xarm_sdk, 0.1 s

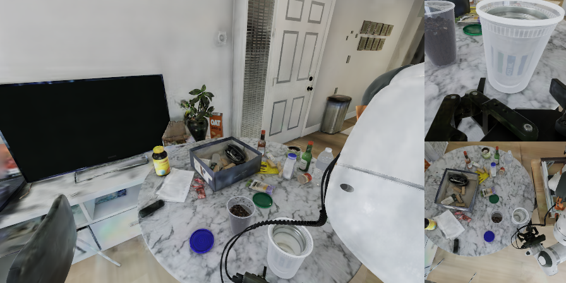R 291 319 61, 34 -86 -38, -93 -37 0, 89. Camera 238 612 586, 66 -61 -45, -69 -73 -2
arm.set_servo_cartesian([291.3, 319.2, 60.6, 179.7, -67.8, -68.0])
arm.set_gripper_position(850)

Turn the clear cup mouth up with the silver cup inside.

arm.set_servo_cartesian([291.5, 321.1, 56.8, 179.4, -68.1, -68.0])
